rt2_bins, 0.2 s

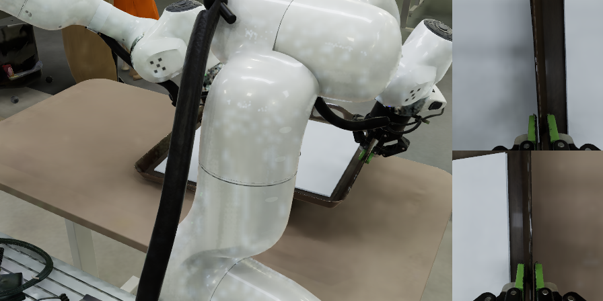R 604 -410 94, 17 30 -94, 6 -95 -29, 9. L 501 -138 93, 21 -26 -94, 6 -96 28, 9. Camera -410 -641 704, 74 43 -52, 51 -86 0

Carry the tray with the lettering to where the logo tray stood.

0 127 151 128 128 128 128 254 126 151 128 128 128 129 255
